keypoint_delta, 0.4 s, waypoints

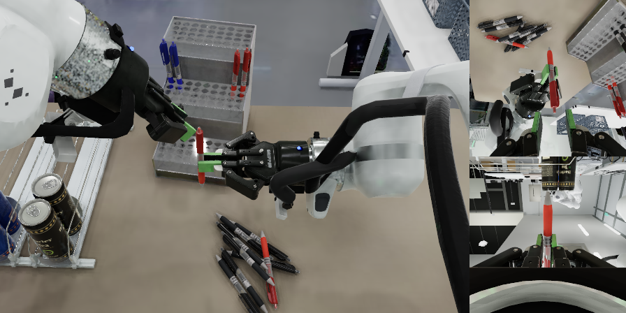R -35 514 421, -100 0 0, 0 0 -100, 10. L -64 411 408, 51 82 26, -45 0 90, 33. Camera 719, 2 76 65, 100 -2 0

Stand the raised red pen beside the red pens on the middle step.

R500500500500500490500500509 L515531513501499503504499494
